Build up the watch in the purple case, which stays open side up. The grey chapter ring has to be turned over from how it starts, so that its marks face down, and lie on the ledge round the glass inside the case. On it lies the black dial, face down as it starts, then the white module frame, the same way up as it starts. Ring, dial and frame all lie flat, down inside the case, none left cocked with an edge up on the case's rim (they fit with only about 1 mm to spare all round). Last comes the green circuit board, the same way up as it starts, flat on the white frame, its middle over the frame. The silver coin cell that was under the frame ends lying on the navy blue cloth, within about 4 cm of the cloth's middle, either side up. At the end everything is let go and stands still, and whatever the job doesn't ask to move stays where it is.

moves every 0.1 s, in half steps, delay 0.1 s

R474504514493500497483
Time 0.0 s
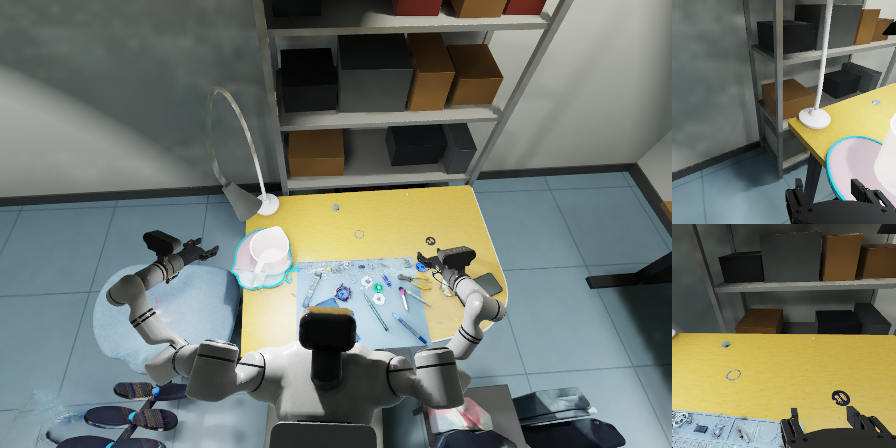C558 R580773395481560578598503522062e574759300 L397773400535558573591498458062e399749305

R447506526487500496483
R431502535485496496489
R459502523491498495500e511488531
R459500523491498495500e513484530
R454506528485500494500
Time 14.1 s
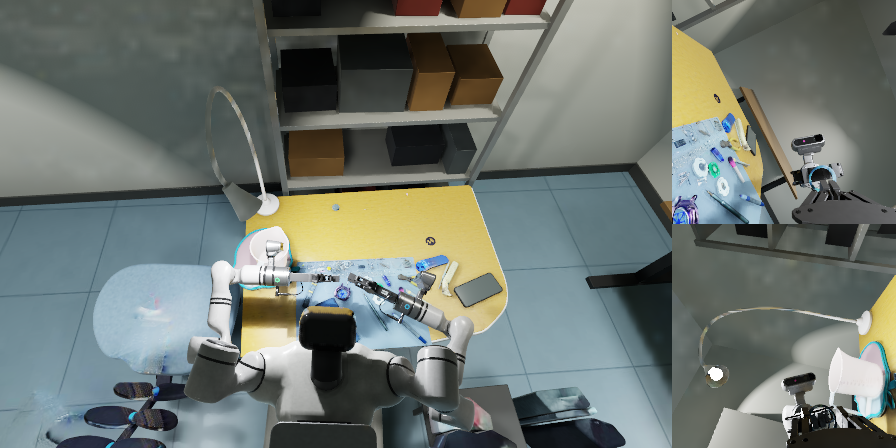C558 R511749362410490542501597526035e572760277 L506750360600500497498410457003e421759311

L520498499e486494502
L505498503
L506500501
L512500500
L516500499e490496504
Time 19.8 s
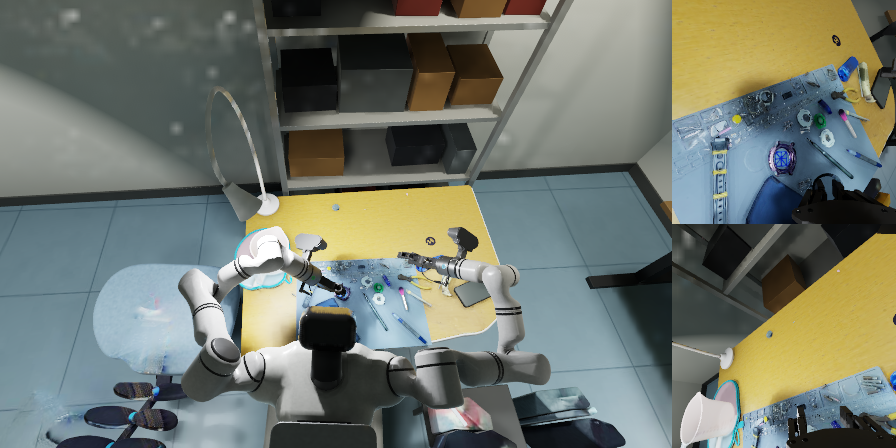C558 R558767387447569549576564492046e609728298 L508778360557582500576448461014e417731343

R547522543494504475500 L496522501500500528506
R541516540495506479500 L498518500502500524506
R540518538492506477500 L500514498502502524506
R547524541492506473500 L496518499500500528506
R541516540495504479500e483488549 L500514498500502524506
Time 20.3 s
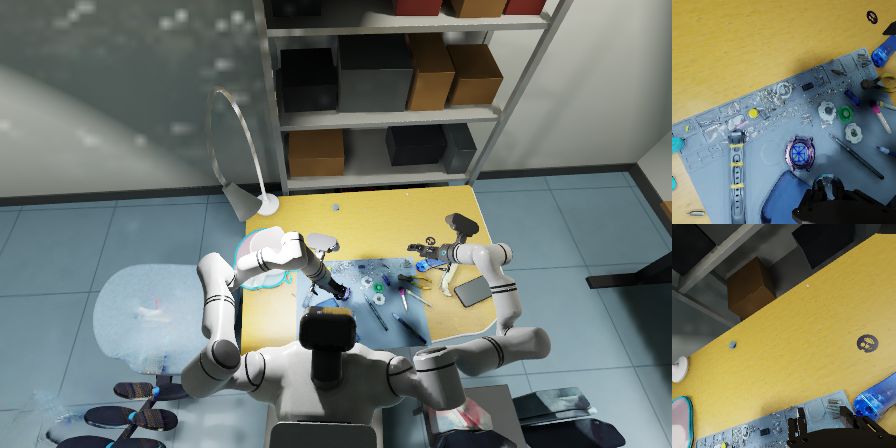C558 R570773397466582546588545484046e608721310 L507783361536593500586467462014e429724350

R539518540495504479500e479490550 L500516498500502524506
R541526542492504475500 L496518499500500528506
R532520537495504479500 L500514498502500524506
R533522539495504479500 L500514498500500526506
R537530541492506477500 L496516499500500528506
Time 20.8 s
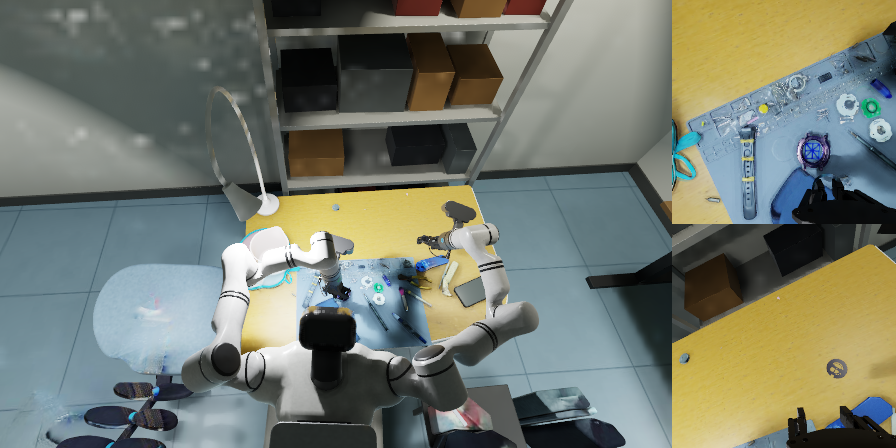C558 R581779407486590541594525477046e603717322 L505787361513599500592488462014e444718353

R531524540495504479500 L499514496500502524506
R517524532496502485500 L501508496500502512506
R512526522496502488500 L501502496501502504506
R505522517496500490500 L498500498500500502506
R504518514499500492500 L498500500500500500506
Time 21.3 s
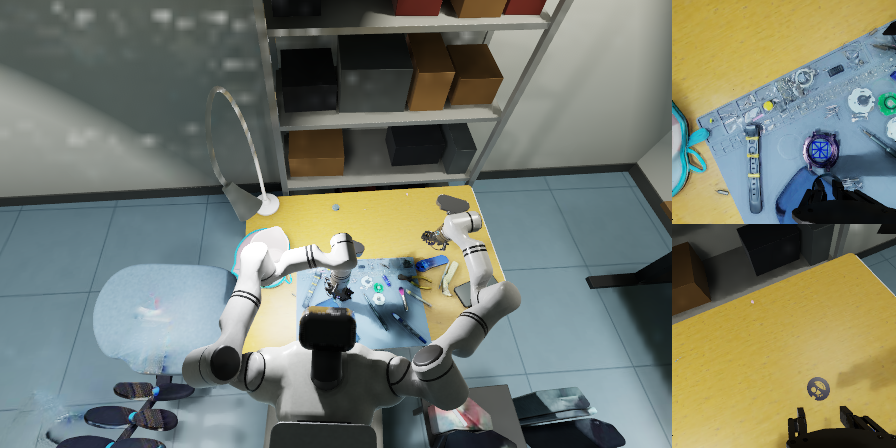C558 R588787414502593537596509472046e596716332 L505790360500600500592500462014e454715352

R504514512499500494500 L498500500500500500506
R505514507497502494500 L500500500500500500506
R501510508 L500500500500500500506
R499510508499500496500 L500500500500500500506
R505510507499500494500 L500500500500500500506
